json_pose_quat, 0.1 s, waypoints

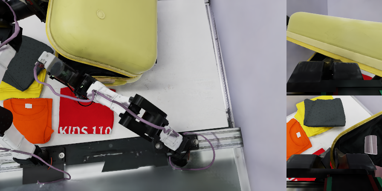R 354 167 117, 54 68 -49, 79 -62 2, 12. L 509 59 349, 26 -96 7, -96 -26 8, 0. Camera 66 -159 885, 20 -2 -98, -10 -100 0
{"right": {"position": [0.354, 0.167, 0.117], "rotation": [0.212, -0.774, -0.383, -0.457], "gripper": 0.012}, "left": {"position": [0.509, 0.059, 0.349], "rotation": [0.467, 0.559, -0.392, 0.562], "gripper": 0.000}}

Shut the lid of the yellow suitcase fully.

{"right": {"position": [0.333, 0.152, 0.106], "rotation": [0.212, -0.784, -0.407, -0.418], "gripper": 0.000}, "left": {"position": [0.499, 0.059, 0.368], "rotation": [0.450, 0.544, -0.399, 0.585]}}
